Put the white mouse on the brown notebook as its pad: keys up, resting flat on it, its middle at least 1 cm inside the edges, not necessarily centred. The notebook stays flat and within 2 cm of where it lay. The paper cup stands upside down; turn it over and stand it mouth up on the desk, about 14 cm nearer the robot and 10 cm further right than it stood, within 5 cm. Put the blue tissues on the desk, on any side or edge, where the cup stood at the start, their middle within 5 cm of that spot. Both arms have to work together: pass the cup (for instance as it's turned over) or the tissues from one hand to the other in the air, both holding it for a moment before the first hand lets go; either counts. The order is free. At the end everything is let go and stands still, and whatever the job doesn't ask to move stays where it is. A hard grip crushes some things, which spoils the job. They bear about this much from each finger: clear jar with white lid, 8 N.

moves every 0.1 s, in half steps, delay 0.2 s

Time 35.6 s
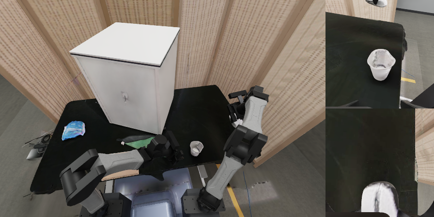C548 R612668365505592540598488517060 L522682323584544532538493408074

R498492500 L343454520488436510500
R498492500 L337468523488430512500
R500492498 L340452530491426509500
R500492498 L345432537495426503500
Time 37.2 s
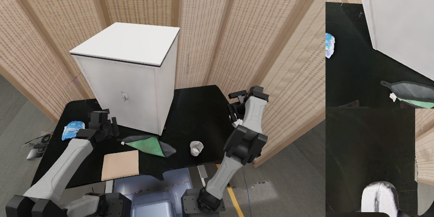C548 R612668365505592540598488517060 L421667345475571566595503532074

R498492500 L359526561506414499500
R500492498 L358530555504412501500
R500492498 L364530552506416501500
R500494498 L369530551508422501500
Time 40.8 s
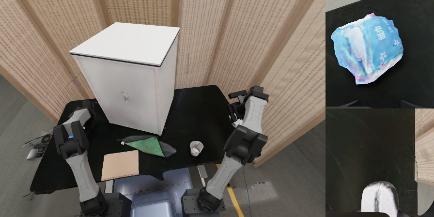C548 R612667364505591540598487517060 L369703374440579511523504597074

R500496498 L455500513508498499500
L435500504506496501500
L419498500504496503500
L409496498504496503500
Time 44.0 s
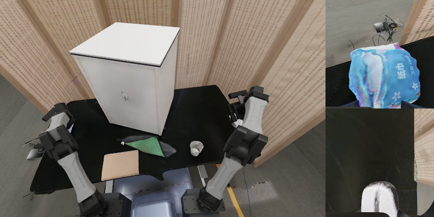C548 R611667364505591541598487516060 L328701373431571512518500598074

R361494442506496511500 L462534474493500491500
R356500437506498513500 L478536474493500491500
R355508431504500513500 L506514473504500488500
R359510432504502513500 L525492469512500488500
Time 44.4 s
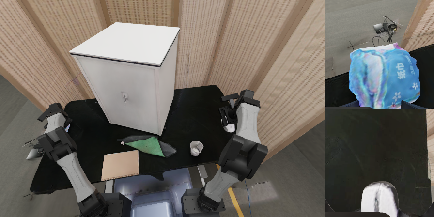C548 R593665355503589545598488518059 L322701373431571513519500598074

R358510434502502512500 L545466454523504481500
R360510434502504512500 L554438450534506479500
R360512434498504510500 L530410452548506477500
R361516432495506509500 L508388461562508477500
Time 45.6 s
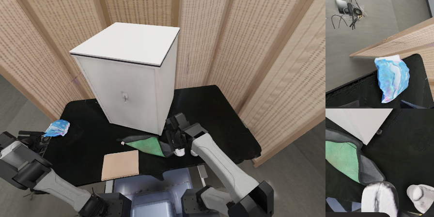C548 R517668323486590541595501531059 L312686347459560568516431570074

R340520485488516502500 L476484482580536452500
R338526487488514500500 L478480483574534453500
R339532491490514496500 L493492491557530460500
R337538497491512495500 L507512497540524462500
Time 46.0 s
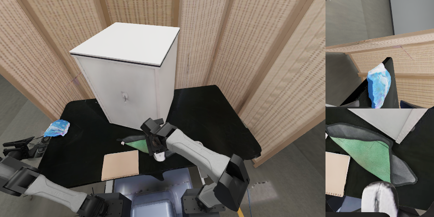C548 R491672317486593533595504530059 L300688344474528592511406532074

R338546501493510493500 L517540519521516469500
R337552505495508493500 L519562537510510473500
R347552505495508493500 L514554541505506483500
R356552504497506493500 L515540545504506490500
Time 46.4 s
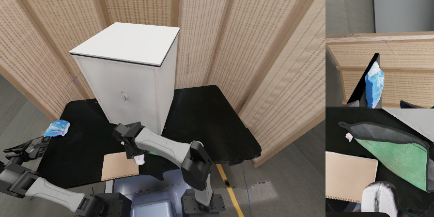C548 R464677315490595528596502529059 L298695344484511598501401511074

R388558505499506496500 L511510536
R412564505500504498500 L501488522
R455576503 L493468509
R477586505500504498500 L491460503503500505500
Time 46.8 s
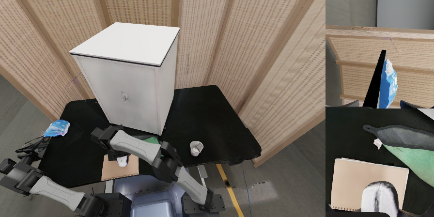C548 R443684315492596526596501528059 L301705349487512598494401511074

R491586503 L492464501
R513588494498502490500 L493464503
R511556494497502491500 L493464503
R507532497499500494500 L493464503
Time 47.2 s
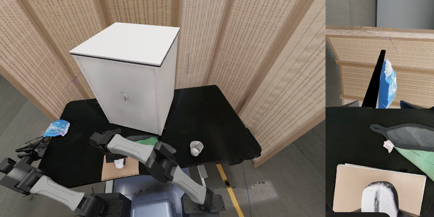C548 R438695316490596527596502527059 L301704350487512599495401511074

R505526497497500493500 L493464503
R505532495493498493500 L493464503
R505532495493498493500 L493464503
R505532495493498493500 L493464503
R505530493493498493500 L495464503
R503530492493498493500 L495466503
R503530492493498493500 L493464503
R503530492493498493500 L493466503
R501528494495498495500 L493466503
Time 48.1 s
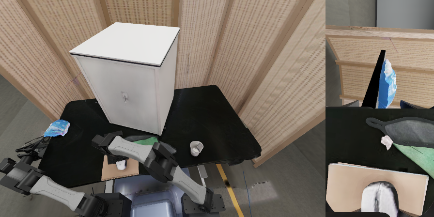C548 R439698316492596526596501527059 L301704350487512599495401511074

R501526494495498495500 L495466503
R501524494495498495500 L495466503
R501524496495498495500 L494466501
R501524496495498495500 L494466501
R501526494495498495500 L495466503
R501524494495498495500 L495466503
R501526494495498495500 L495466503
R501524496495498495500 L495466503
R501524496495498495500 L496466501
R501524494495498495500 L494466501
R501524494495498495500 L496468501
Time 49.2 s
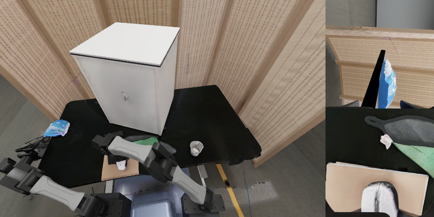C548 R439699315492596526596500527059 L301704350487512599495401511074

R501524494495498495500 L495468503503500505500
R501524494495498495500 L496468501
R501526494495498495500 L496470501
R501522496497498495500 L496470501503502507500
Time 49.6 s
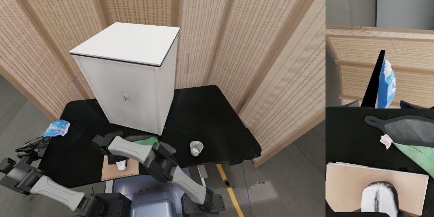C548 R439699315492596526596500527059 L301704350487511599494401511074

R498512498 L496470501503502507500
R498504500 L496470501503502507500
L498472502503502507500
L498474502
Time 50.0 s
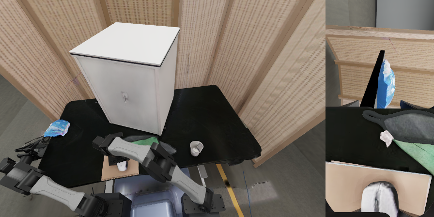C548 R439701315494597525596499527059 L301703350487511599494401510074

L498474502
L498474502
L498474502
L498476502
L498476502
R496496501 L500478500
R496496501 L500480500
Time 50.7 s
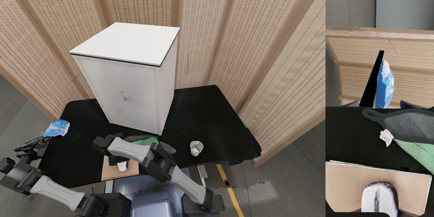C548 R440702315495597524596498527059 L300702350487511599495401510074

R496496501 L502482500
L502482500
L502482500
L502482500
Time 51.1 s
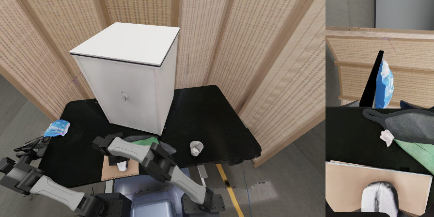C548 R439702315495597524596498527059 L300702350487511599495401510074

L502482500
L502484500
L500486500
L502492500
L502500500
L502504498
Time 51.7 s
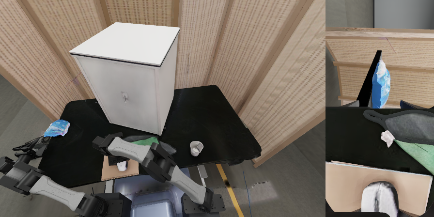C548 R439702315494597524596499527059 L300700350487509599497400509074

L500506498
L502506498
R500500500500500500516 L503512517497498493500
R500500498500500500516 L505520535496498489500
R500500500500500500510 L501522561496498489500
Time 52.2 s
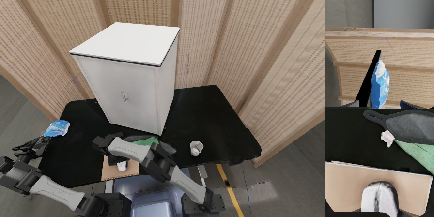C548 R439702315494597524596499527062 L300699350488509599497400509074

L497522587497498493500
L495536596497496493500
L496570594494494487500
R497470493500502502500 L497598574491492480500
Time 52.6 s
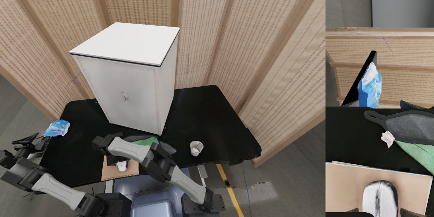C548 R439701315494597525596499527075 L299692359489507599501400507074

R493438491499502506500 L493606560489492480500
R492416489500502510500 L495604534489492480500
R494410485504502511500 L499604518491492482500
R514408474505504509500 L499596508492492487500
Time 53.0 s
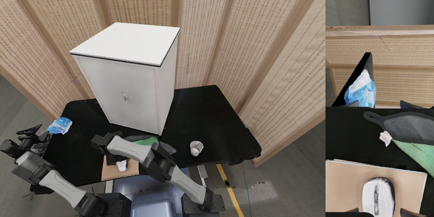C548 R439697315495597524596498527075 L299690372490506599501400507073

R527396468507504509500 L495586505493494491500
R549386487510510514500 L497586506493494493492
R572390507512516514500 L499588506491496491492
R608408519513522506500 L501590504491496491483
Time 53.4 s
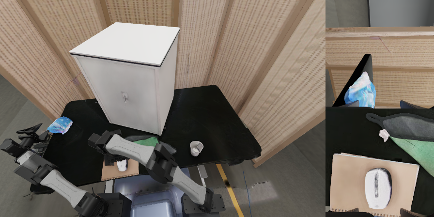C548 R442688311494597523596499527075 L298690373489506599501400506071

R639422530516526498500 L501588504491496491483
R665428535517530493500 L503586505492496489483
R673426535518530491500 L503586505492496489483
R675426531518528489500 L504586503491496491483
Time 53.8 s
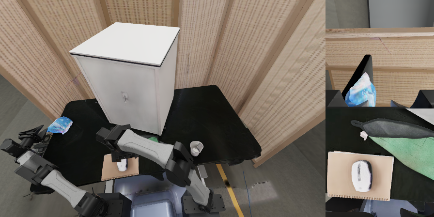C548 R457674311494596527598501520075 L297690373489506599501400506042

R675430531520526489500 L504586503491496491483
R674438529520526489500 L504586503491496491486
R678446525518526489500 L503586505492496489487
R679456522518526489500 L509568497490496484500
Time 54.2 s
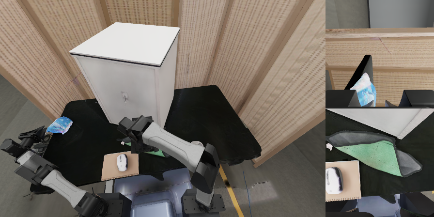C548 R483662316502594533600496505075 L297690373489506599501400506010

R682462516518526487500 L513552492487496480496
R678470515522526487500 L511520483489498480500
R675476517524528490500 L503466480492498489500
R672484512522526491500 L495410481498498502500
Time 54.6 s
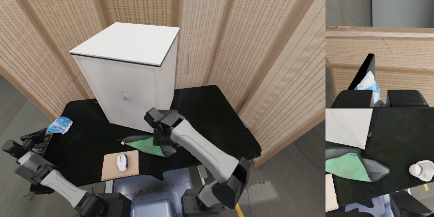C548 R509654320510591540599494489075 L299694372489509599495401509000

R669492504517524493500 L491378482501498508500
R673498496514522490500 L497400477498496510500
R669500494512520490500 L506440473493492507500
R665500491512518490500 L541478472487492508500
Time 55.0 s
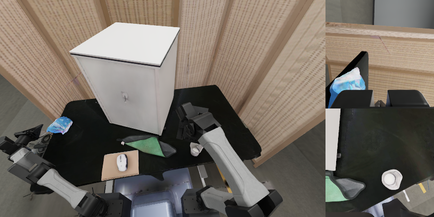C548 R537650324519585548595497468075 L299678372489510599494401510000

R659502490509516491500 L568502476482492511500
R659502492509514491500 L585510475479490515500
R654500497509512493500 L587504473481490521500
R644494500509510493500 L576506481481492519500
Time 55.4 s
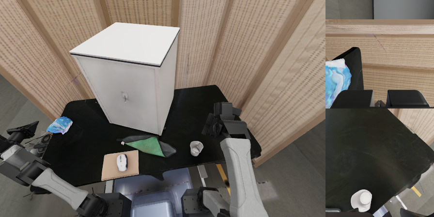C548 R567647327533579552586498449075 L307666367487514598498401513000

R633490506511508494500 L558514489483492516500
R600486507511504496500 L530532492487492508500
R574478505513502494500 L511548496488494500500
R534482503509498495500 L491554503490494498500
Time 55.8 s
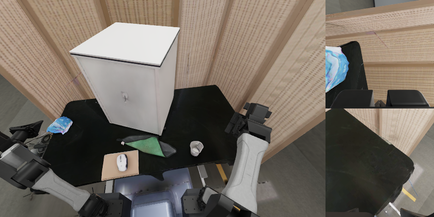C548 R593646328543574552578499437075 L320659364484517597508402518000

R514488502507498497500 L485552508492496497500
R499498494504500499500 L487550508494496497500
R496504485502502500500 L487550506494498497500
R497504483 L487552506493498495500
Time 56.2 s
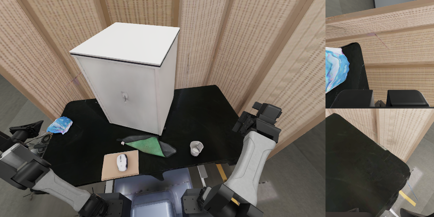C548 R599645328543572554578500437075 L320659363482518597510402520000

R498504484 L487552506493498495500
R497504483 L487552506493498495500
R496504485 L489554506493498495500
R496504485 L489556506493498495500
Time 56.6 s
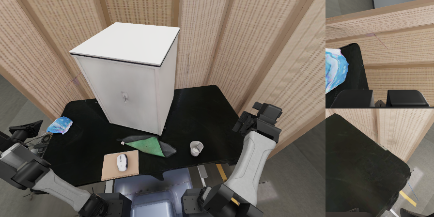C548 R600645328543572554578501437075 L320659363482517597511402519000

R496504485 L489556506493498493500
R496504485 L489556506493498493500
R496504485 L489556506493498493500
R496506485 L489556506493498495500
R497506491 L489558506493498495500
R499506496 L491554505493498495500
R500506498 L491548505493498495500
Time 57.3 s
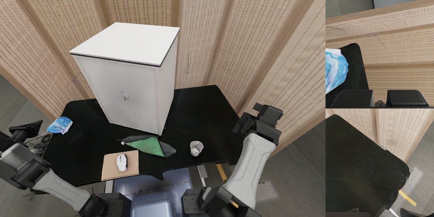C548 R599645327544572554577501437075 L320659364482517597511402519000

R500506498 L491546505493498495500
R500506498 L491546505495498495500
R500504498 L491546505495498495500
R500504498 L491546505495498495500
R500504498 L491546505495498495500
R500504498 L491546505495498495500
R500504498 L491546505495498495500
R500504498 L491546505495498495500
R500504498 L493540505495498495500
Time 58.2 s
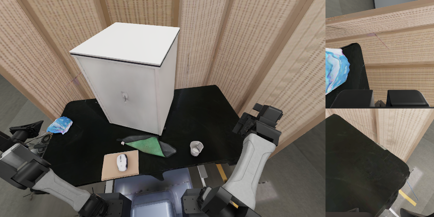C548 R599645327544572554577501437075 L320660364482518597510403520000

L495524503
L498506502
hold
hold
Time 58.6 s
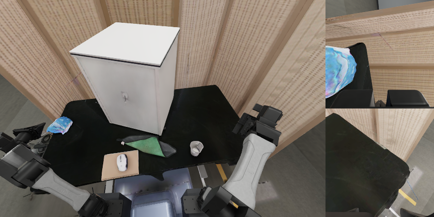C548 R599646326544572554577501436075 L319666364482520596507403522000

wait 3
L479504495501498496514
L457512487501498492511
L441518479504498488524
L436526470504498486510
L431524461506496485523
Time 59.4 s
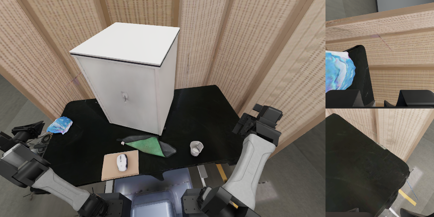C548 R599645326544572554577501436075 L315665365481519596509403521017

L431518461506496485513
L434514466508496485523
L438512468508498485512
L436526472509498483521
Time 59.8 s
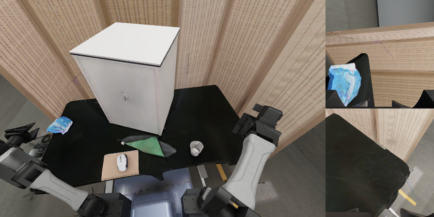C548 R599645326544572554577501436075 L304669362479518596505402519046

L429540473509496481511
L424574482509492481511
L420602492507488481500
L446616512505492481500
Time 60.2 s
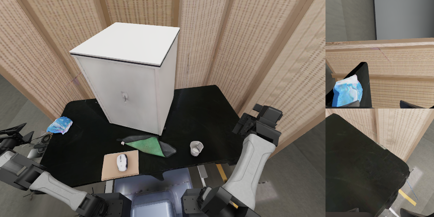C548 R599645326544572554577501436075 L292673360476514596503401515072

L470618526503496480500
L488592524504498486500
L497564522505498495500
L505548523503498494500
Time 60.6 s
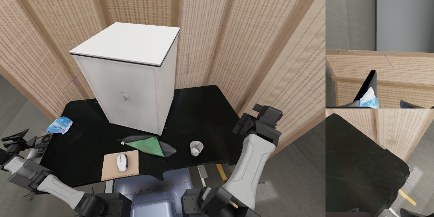C548 R599645326544572554577501436075 L283692362474513596497401513073

L507544521501500492500
L504530513502500490500
L501524504500500490500
L501510496501500494500
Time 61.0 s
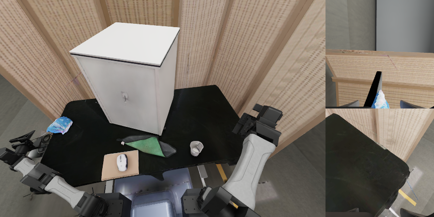C548 R599645326544572554577501436075 L284700365474512596497401512073

L501494492502500498500
L501494492
L499500492
L499512492
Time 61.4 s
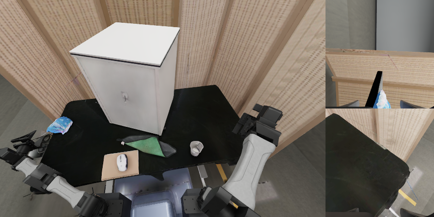C548 R599645326544572554577501436075 L284700366474512596497401511073

L499520492499500492500
L499520492499500492500
L499518494499500492500
L499518494499500492500
